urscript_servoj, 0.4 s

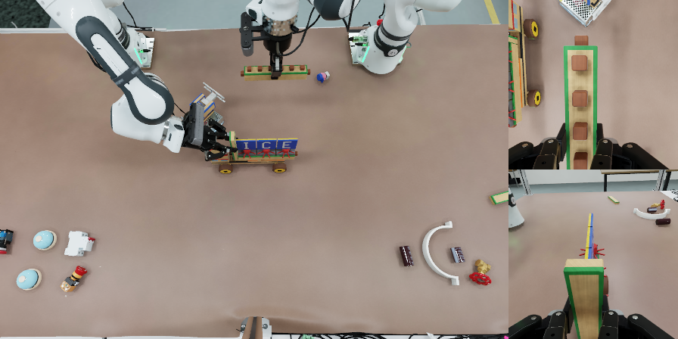R joints 3 22 32 -124 89 142 -136, 454 -50 170, -2 86 -51, 100 2 0, 32. L joints -22 -8 -39 -126 -4 121 30, 257 79 277, 1 -1 -100, -100 -3 -1, 32. Camera 861 37 1038, -35 -2 -94, -1 100 -2
servoj([0.0583, 0.3775, 0.5669, -2.1570, 1.5572, 2.4837, -2.3674]) # right
rq_move(162) # right
servoj([-0.3797, -0.1363, -0.6836, -2.1957, -0.0710, 2.1043, 0.5275]) # left
rq_move(162) # left

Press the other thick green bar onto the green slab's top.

rq_move(255) # right
servoj([-0.3320, 0.0343, -0.6469, -2.0281, 0.0412, 2.0494, 0.5605]) # left
rq_move(255) # left
